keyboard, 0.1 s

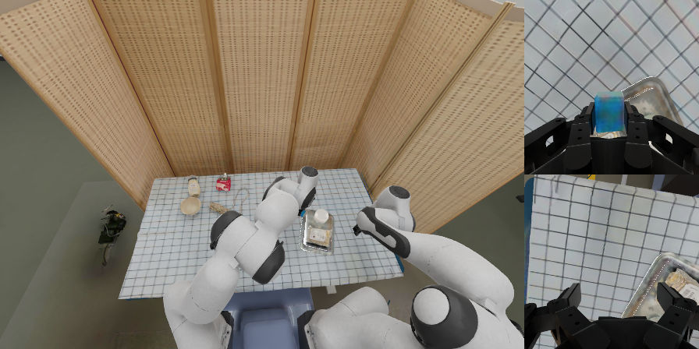R 498 957 436, 0 100 0, -96 0 -27, 85. L 222 1016 576, 4 100 -1, 65 -2 76, 30. Camera 1153, 1 78 63, 100 -1 0

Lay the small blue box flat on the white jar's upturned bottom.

L> d9 r3 x30
